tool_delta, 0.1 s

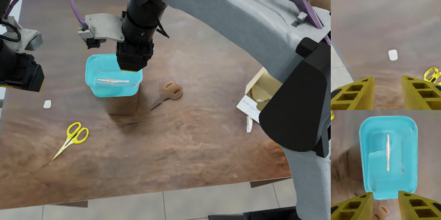R -59 423 312, -29 95 4, -8 -6 100, 28. L -276 456 255, 1 100 4, 99 0 -13, 31. Camera 547, 5 91 41, 100 -6 0

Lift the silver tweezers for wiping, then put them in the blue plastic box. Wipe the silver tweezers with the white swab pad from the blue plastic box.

R500503480495507498501 L498493485501507502501
